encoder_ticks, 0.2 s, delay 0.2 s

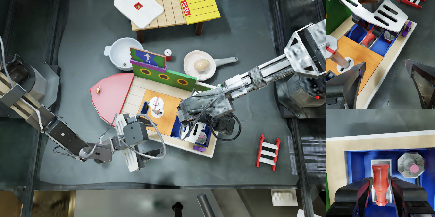R joints 17 26 4 -3 74 -141, -108 -96 38, 12 -23 -96, -93 31 -19, 25. L joints -41 15 27 81 47 -119, -178 31 114, 26 -81 -53, -95 -31 0, 62. Camera -313 20 825, 30 -1 -95, 0 -100 1
2240,2345,2095,2013,2887,444,25,1579,2218,2351,2965,2586,691,62

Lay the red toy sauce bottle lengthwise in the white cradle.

2240,2351,2094,2013,2888,444,14,1579,2218,2351,2965,2586,691,63
